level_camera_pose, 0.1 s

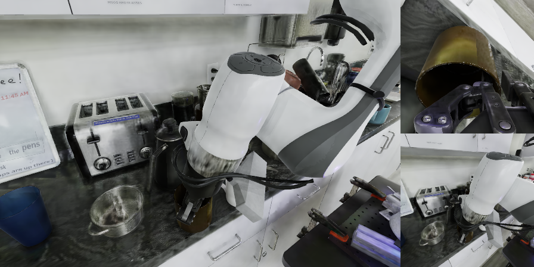R -40 368 284, -29 95 10, -32 0 -95, 19. Camera 434, -1 49 87, 100 3 0
R490592321471595510468500405019

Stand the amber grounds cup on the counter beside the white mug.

R490590321471595510468500405032
